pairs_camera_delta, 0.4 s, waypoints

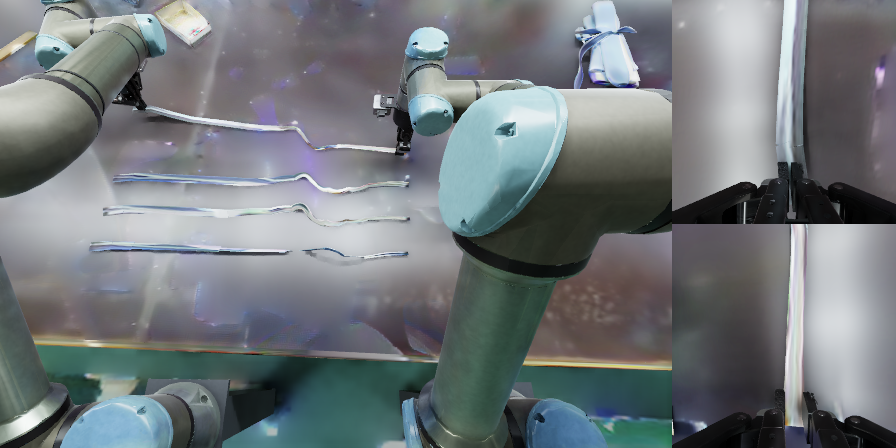R 173 -203 919, 0 42 91, 11 -90 42, 16. L -541 -327 944, 0 41 91, -9 91 -41, 4. Camera 765, 0 -42 -91

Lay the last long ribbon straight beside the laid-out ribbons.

R: position x=+0 y=-2 z=-6 grip=-16 | L: position x=-4 y=+31 z=-8 rotation rx=+0.0 ry=-0.4 rz=-0.9 grip=-4
